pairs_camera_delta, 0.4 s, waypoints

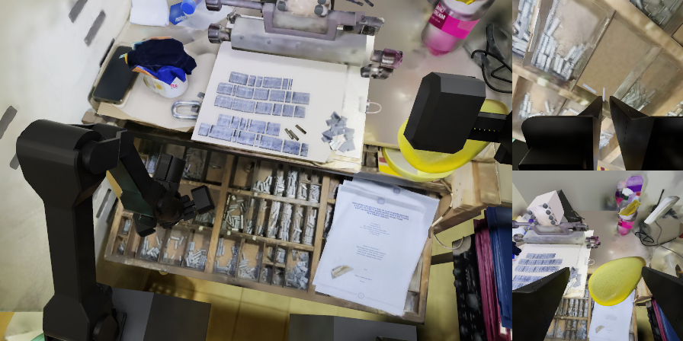R 233 -71 328, 10 -49 87, 99 13 -4, 86. L -188 114 827, 7 25 97, 93 -36 3, 9. Camera 614, 0 -40 -92

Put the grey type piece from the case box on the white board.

R: position x=+0 y=+0 z=+0 grip=+1 | L: position x=+3 y=+6 z=+31 rotation rx=+0.1 ry=+0.0 rz=+0.2 grip=+1
